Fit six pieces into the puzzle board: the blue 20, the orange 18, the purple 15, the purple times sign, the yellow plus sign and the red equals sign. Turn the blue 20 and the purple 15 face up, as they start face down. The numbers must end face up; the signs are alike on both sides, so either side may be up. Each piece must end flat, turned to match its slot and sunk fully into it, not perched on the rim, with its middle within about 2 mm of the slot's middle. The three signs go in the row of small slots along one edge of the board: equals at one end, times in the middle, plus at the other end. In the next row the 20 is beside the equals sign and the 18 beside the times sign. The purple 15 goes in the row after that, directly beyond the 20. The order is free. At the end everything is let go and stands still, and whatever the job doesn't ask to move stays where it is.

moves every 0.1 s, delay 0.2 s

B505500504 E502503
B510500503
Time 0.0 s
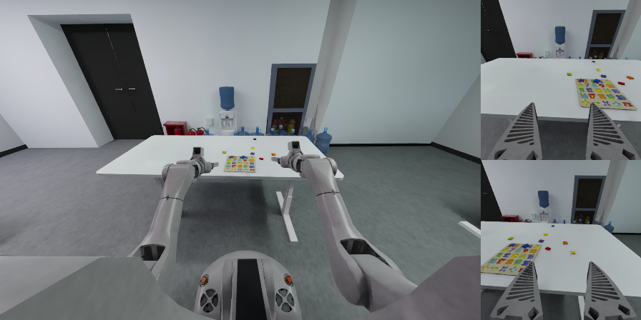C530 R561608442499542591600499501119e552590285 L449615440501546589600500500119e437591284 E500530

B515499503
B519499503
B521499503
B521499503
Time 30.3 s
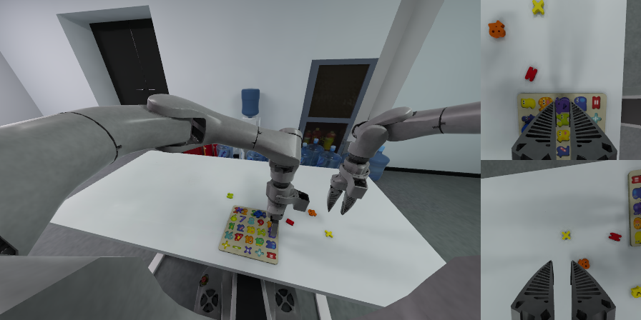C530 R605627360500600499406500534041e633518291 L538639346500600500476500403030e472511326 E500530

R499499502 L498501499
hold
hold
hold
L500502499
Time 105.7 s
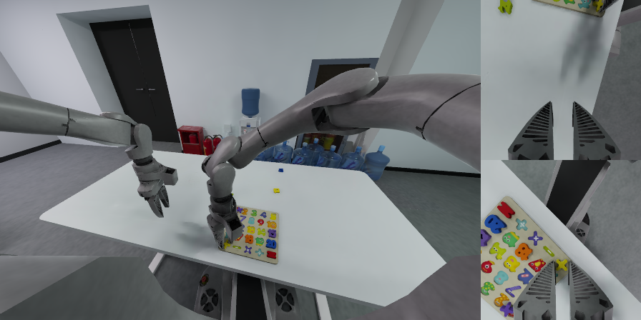C530 R490643334500600500416500446029e564522329 L422626360500600500501500400045e399492294 E500530

R500496499 L506492501
R503492501500501500500 L519490504500503500500
R506488502 L530491506500505500500
R517484507501509500516 L543497508499507500500
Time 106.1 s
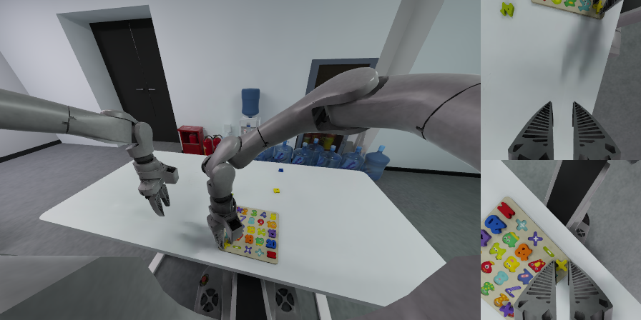C530 R491642333500600499416500446029e566521329 L425624361500600501499501400045e401490296 E500530

R527482510501515501516 L551502510499509500500
R543483516501524500510 L557506511499511501500
R554484519500530500500 L561509511499512501500
R559484522500535500500 L563512511499512501500
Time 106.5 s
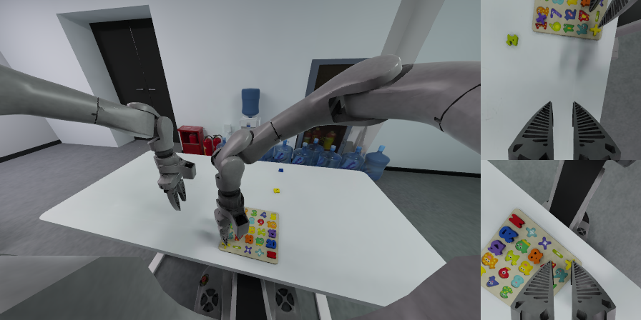C530 R501637336500600500407500463044e577516328 L445622366500600501487501401045e410489305 E500530

R562485522501538500500 L562513511499512500500
R562487522501538500500 L559514511499512500500e539516527
R562487521501538500500 L557514510499511500500
R562488521501538501500 L548516507499509501500
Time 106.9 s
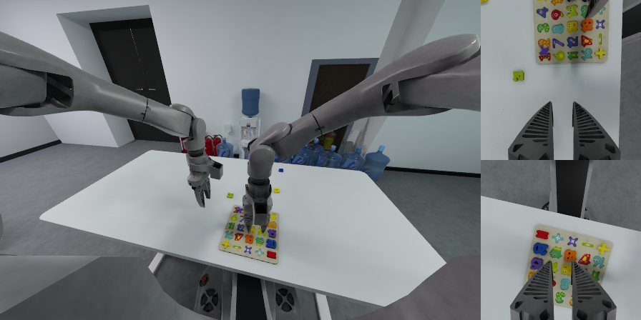C530 R525633344500600499401500513044e598511322 L471625373501600501471501404045e426491317 E500530

R561489521501538501500 L544514507500509501500
R558490520500536500500 L538512507500508500500
R555491518500534500500 L533511506499507500500
R550492516501530500500 L525511504500505500500
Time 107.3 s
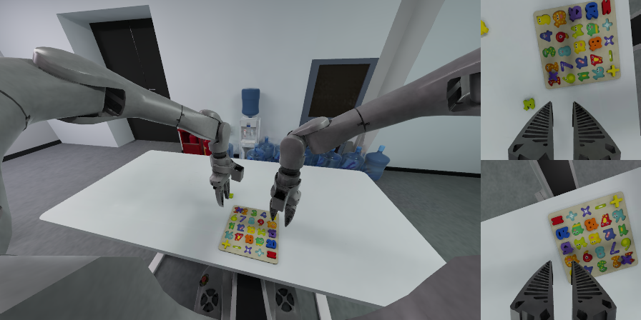C530 R550630351500600500421500561044e616510311 L488630377500600501460501408045e440497324 E500530

R546493515501527501500 L521510503500503500500
R539494513500523501500 L513508503
R534495511500520500500 L508506501
R527496508500515500500 L503504500
